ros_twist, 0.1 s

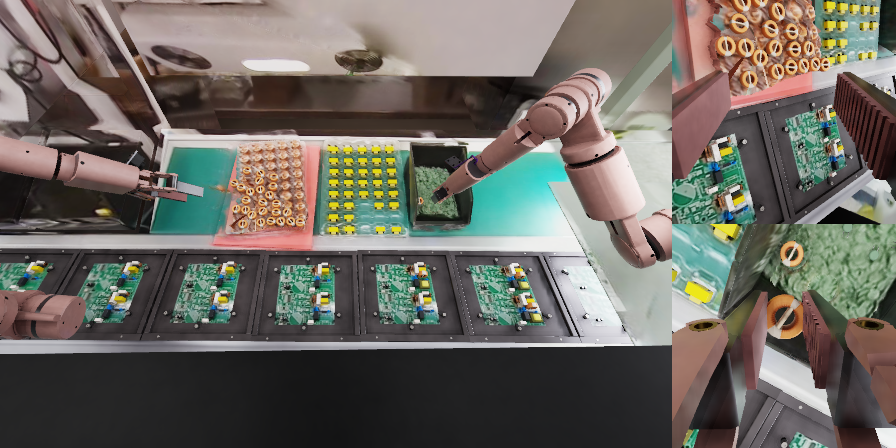R 523 -263 159, 36 11 -93, 48 -87 9, 19. L 462 300 247, 33 -61 -72, -26 -80 55, 57. Base. Head 0 56. Camera 63 -1 711, 57 -1 -82, -1 -100 0

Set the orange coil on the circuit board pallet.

right_twist: {linear: {x: -0.034, y: 0.110, z: 0.073}, angular: {x: 0.74, y: 0.63, z: -0.52}}
right_gripper: {position: 0.006}
left_twist: {linear: {x: 0.024, y: -0.183, z: 0.010}, angular: {x: -0.79, y: -0.15, z: -0.33}}
left_gripper: {position: 0.049}
cmd_vel: {linear: {x: 0.000, y: 0.000}, angular: {z: 0.00}}
head: {pan: 0.00, tilt: 0.00}
